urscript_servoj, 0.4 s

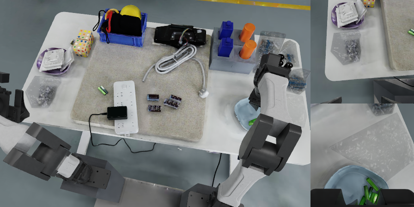R joints -8 114 93 -56 22 13, 379 -353 51, 17 -40 -90, -42 -86 30, 16. L joints 75 80 83 -85 33 72, 115 467 173, 56 -1 -83, 1 -100 1, 73. Camera -59 -45 873, 41 10 -91, 23 -97 0
servoj([-0.1323, 1.9813, 1.6234, -0.9789, 0.3842, 0.2297]) # right
rq_move(201) # right
servoj([1.3163, 1.3927, 1.4560, -1.4753, 0.5801, 1.2618]) # left
rq_move(2) # left

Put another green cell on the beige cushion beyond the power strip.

servoj([-0.1590, 1.9561, 1.5761, -0.9283, 0.3772, 0.2008]) # right
rq_move(200) # right
